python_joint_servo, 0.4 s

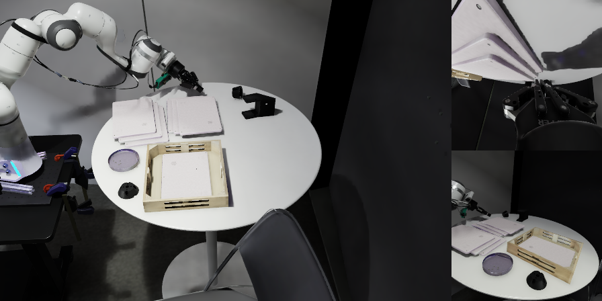R joints 38 42 -1 -88 -79 132 110, 712 361 48, 77 -34 -54, 32 94 -13, 7. Camera 828 -1202 1006, 0 76 -65, 100 0 0
arm.servo_j([0.661, 0.740, -0.019, -1.539, -1.378, 2.308, 1.922])
arm.gripper.move(0.007)

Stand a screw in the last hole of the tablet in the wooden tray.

arm.servo_j([0.669, 0.708, -0.017, -1.560, -1.370, 2.315, 1.882])
arm.gripper.move(0.008)
